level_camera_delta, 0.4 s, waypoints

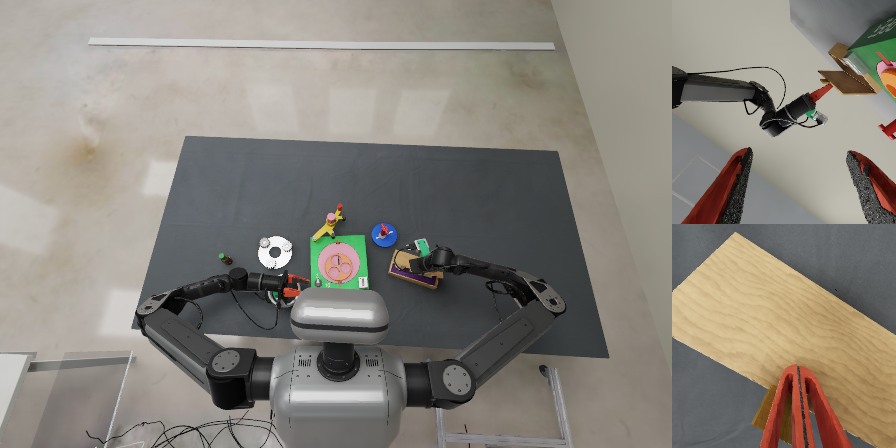R 302 1113 268, -4 98 19, 98 0 20, 0. L -114 1069 189, 99 2 -11, 7 67 74, 59. Camera 1225, 0 93 37, 100 0 0

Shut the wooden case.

R496521482498502500500 L500500500500500500501
